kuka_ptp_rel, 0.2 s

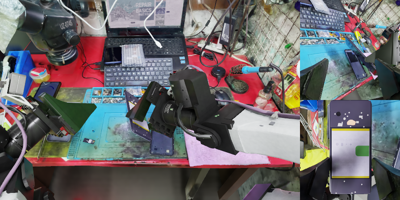R joints 38 68 29 7 -7 57, 239 24 120, 59 62 -52, 4 -67 -74, 75. L joints 26 25 6 21 58 -36, 228 169 188, 85 -53 2, -45 -70 56, 86. Camera -80 2 558, 67 -1 -75, -1 -100 0

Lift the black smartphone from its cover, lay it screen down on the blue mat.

R: PTP_REL {A1 3.35, A2 2.92, A3 3.97, A4 -4.82, A5 5.87, A6 -2.88}
R: GRIP(33.9)
L: PTP_REL {A1 1.78, A2 -5.82, A3 0.83, A4 -6.97, A5 -1.89, A6 7.03}
L: GRIP(87.0)
